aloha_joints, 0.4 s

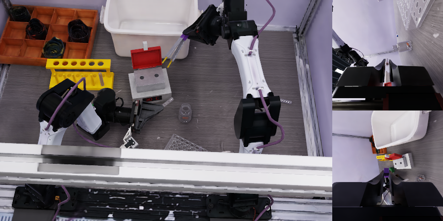R joints 8 108 111 -45 -30 46, 462 -127 300, 58 60 -56, -12 -62 -78, 14. L joints -33 123 39 77 61 109, 295 -42 100, -7 -100 -5, 22 4 -97, 10. Camera -391 -88 1284, 50 2 -87, 5 -100 0
[-0.573, 2.155, 0.687, 1.337, 1.063, 1.904, 0.12, 0.139, 1.878, 1.945, -0.782, -0.525, 0.802, 0.17]

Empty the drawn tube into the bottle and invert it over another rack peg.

[-0.592, 2.196, 0.728, 1.333, 1.105, 1.934, 0.00, 0.139, 1.878, 1.946, -0.782, -0.525, 0.802, 0.14]
